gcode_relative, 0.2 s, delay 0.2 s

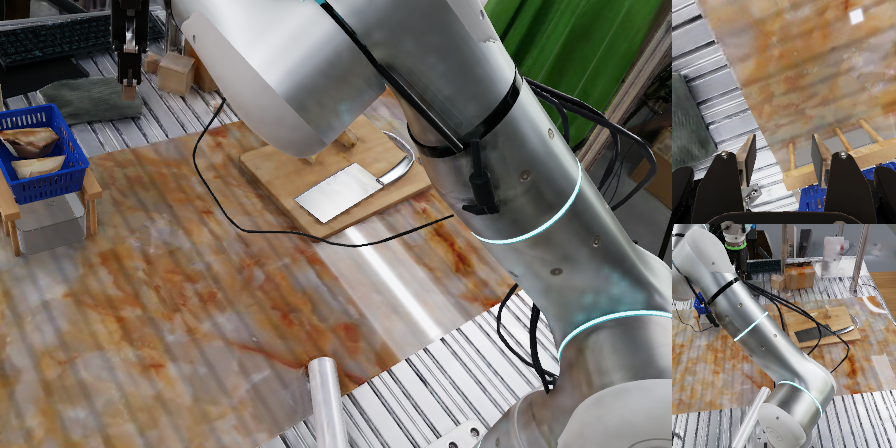R 765 154 197, 0 1 -100, -94 35 0, 45. Camera -22 478 804, 47 -54 -70, -55 -80 24

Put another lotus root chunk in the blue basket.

G91 G1 X-3.1 Y-55.4 Z-5.0 A0.1 B0.3 C-7.2 S44.3
